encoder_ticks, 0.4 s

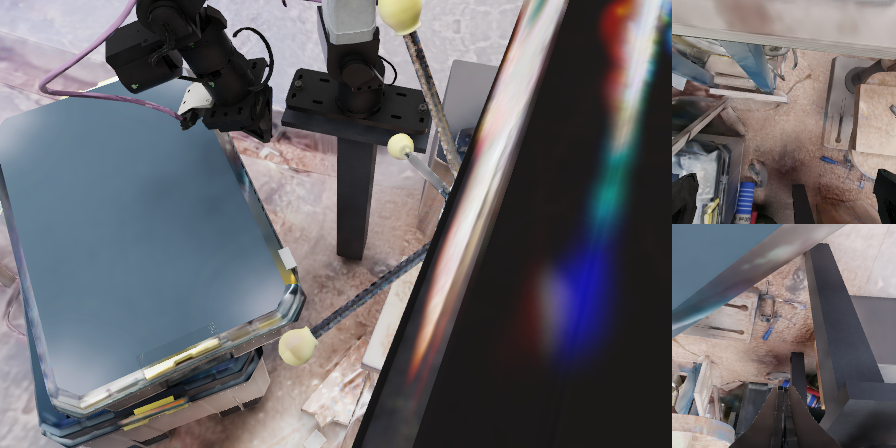R joints -65 89 37 -56 -8 19, 78 -347 494, 0 33 -94, -100 -7 -2, 0. L joints 12 75 91 -79 5 12, 278 273 782, 47 1 -88, -2 -100 -2, 90. Camera 516 -141 1128, -45 -11 -89, -23 97 0
1304,3058,2469,1408,1961,2265,0,2189,2899,3088,1150,2110,2188,90

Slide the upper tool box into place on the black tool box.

1758,3077,2301,1716,2244,2649,0,2189,2899,3088,1150,2110,2188,90
